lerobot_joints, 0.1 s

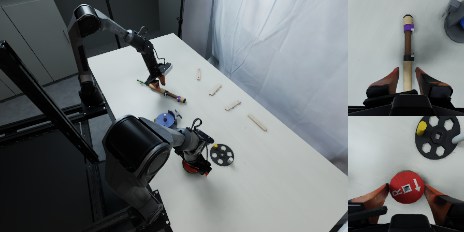R joints 16 91 -30 3 26 -2, 231 -235 27, 16 4 -99, 25 -97 0, 82. L joints 2 105 -54 -30 37 81, 333 202 46, 16 -29 -94, -89 -45 -1, 38. Camera 14 -423 688, 33 51 -79, 84 -54 1
{"right_j1.pos": 15.8, "right_j2.pos": 90.7, "right_j3.pos": -30.1, "right_j4.pos": 2.7, "right_j5.pos": 25.6, "right_j6.pos": -1.9, "right_grip.pos": 82, "left_j1.pos": 2.5, "left_j2.pos": 105.0, "left_j3.pos": -53.8, "left_j4.pos": -30.2, "left_j5.pos": 37.1, "left_j6.pos": 81.1, "left_grip.pos": 38}

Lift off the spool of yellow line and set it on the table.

{"right_j1.pos": 15.6, "right_j2.pos": 91.2, "right_j3.pos": -29.8, "right_j4.pos": 2.8, "right_j5.pos": 25.2, "right_j6.pos": -2.2, "right_grip.pos": 41, "left_j1.pos": 2.5, "left_j2.pos": 105.0, "left_j3.pos": -53.8, "left_j4.pos": -30.2, "left_j5.pos": 37.1, "left_j6.pos": 81.1, "left_grip.pos": 39}
